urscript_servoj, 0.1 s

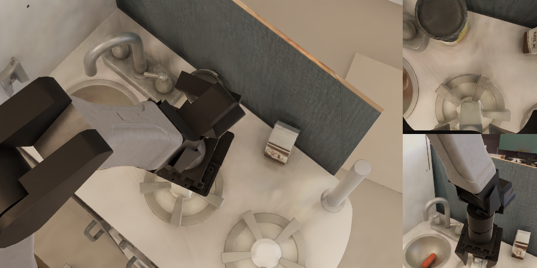R joints -11 107 46 -16 -7 -25, 280 -56 62, 24 7 -97, 25 -97 0, 56. Camera 96 -246 1054, 25 20 -95, 63 -78 0
servoj([-0.1998, 1.8727, 0.8052, -0.2755, -0.1154, -0.4388])
rq_move(62)

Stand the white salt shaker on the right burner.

servoj([-0.2004, 1.8915, 0.7992, -0.2349, -0.1168, -0.4465])
rq_move(63)
